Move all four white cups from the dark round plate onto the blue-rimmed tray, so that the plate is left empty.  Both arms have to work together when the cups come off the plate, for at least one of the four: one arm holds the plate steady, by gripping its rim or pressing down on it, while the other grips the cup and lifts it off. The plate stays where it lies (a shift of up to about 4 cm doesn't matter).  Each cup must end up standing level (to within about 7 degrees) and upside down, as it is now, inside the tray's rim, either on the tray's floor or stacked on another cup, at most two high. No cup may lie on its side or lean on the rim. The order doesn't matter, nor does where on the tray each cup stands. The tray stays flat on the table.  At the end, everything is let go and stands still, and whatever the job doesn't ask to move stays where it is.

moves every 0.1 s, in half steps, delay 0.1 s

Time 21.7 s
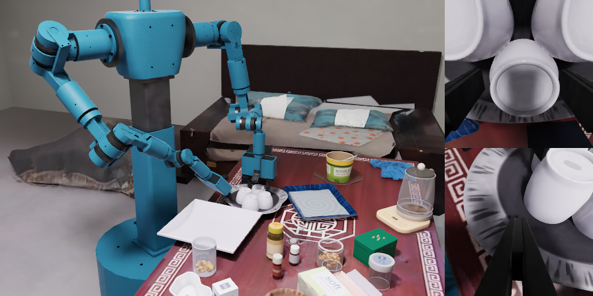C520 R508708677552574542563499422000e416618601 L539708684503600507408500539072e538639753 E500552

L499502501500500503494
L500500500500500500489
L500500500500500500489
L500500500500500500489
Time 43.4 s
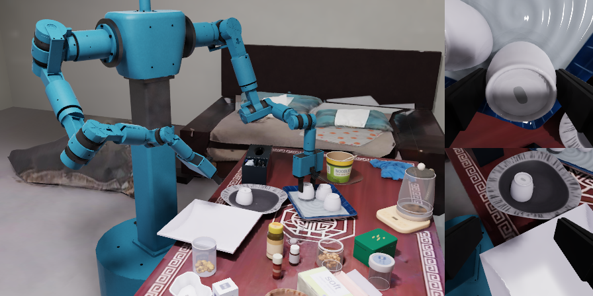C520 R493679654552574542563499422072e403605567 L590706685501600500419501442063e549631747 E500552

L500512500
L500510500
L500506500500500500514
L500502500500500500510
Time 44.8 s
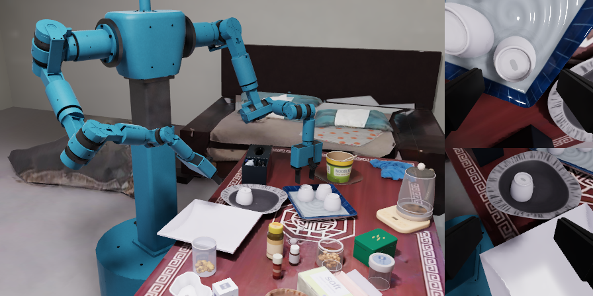C520 R493679654552574542563499422072e403605567 L585691684501600500417500445072e547632748 E500552

L381488484500512506500
L376500482499512504500
L376504482499512504500
L375504481500512506500
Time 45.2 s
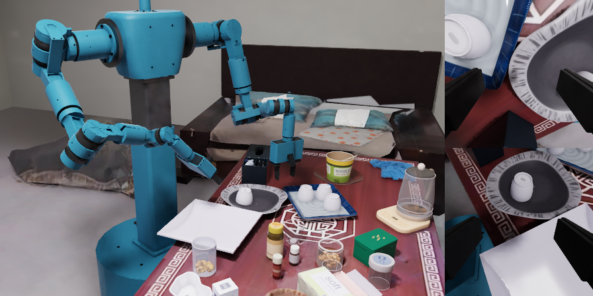C520 R493679654552574542563499422072e403605567 L559690680497600500412497452072e537637746 E500552

L378504484500512506500
L378504484500512506500
L391508485499510504500
L405512487499510504500
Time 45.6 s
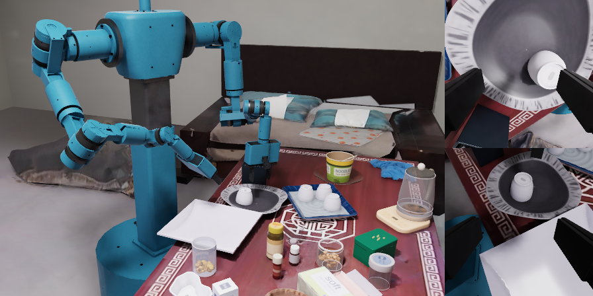C520 R493679654552574542563499422072e403605567 L534691677494600500409494460072e525642745 E500552

L442520492500506503500
L476528496e476506502
L492518500
L496504502
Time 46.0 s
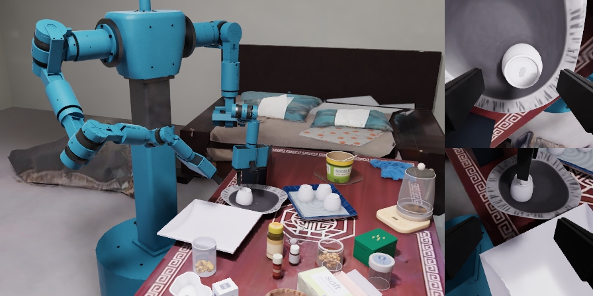C520 R493679654552574542563499422072e403605567 L525695676493600501408493462072e518644745 E500552

hold
hold
L497514503
L495528506
L493540507503502500500
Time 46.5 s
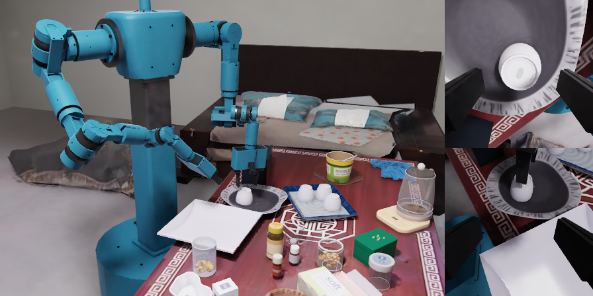C520 R493679654552574542563499422072e403605567 L525697676492600500408493462072e517644745 E500552

L493546504
L496540504
L497532503
L499522501
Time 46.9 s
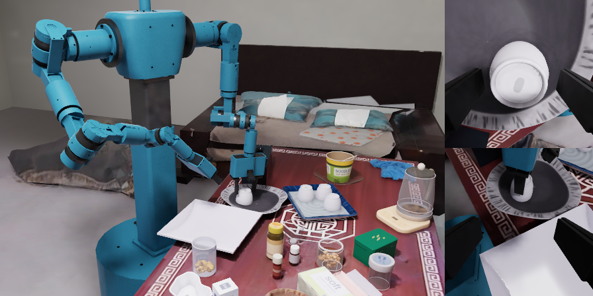C520 R493679654552574542563499422072e403605567 L524706676492600501407493463072e516645747 E500552

L499514501
L499508501500500500494
L499502501500500500494
L500502500500500500489
